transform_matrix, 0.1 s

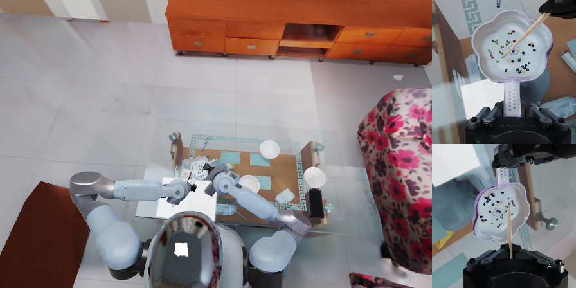R 446 20 110, 55 33 -76, 26 80 54, 5. L 348 92 24, 33 -10 -94, -29 -96 0, 28. Camera 46 -43 1226, 43 1 -90, 8 -100 2
right matrix: -0.789 0.264 0.555 0.446 0.501 0.799 0.333 0.020 -0.355 0.541 -0.763 0.110; gripper: 0.005
left matrix: 0.899 -0.286 0.332 0.348 -0.268 -0.958 -0.098 0.092 0.346 -0.001 -0.938 0.024; gripper: 0.028

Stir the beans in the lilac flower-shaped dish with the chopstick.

right matrix: -0.786 0.260 0.561 0.446 0.503 0.796 0.336 0.008 -0.359 0.546 -0.757 0.138; gripper: 0.000
left matrix: 0.899 -0.286 0.332 0.348 -0.269 -0.958 -0.099 0.092 0.347 0.000 -0.938 0.024; gripper: 0.000
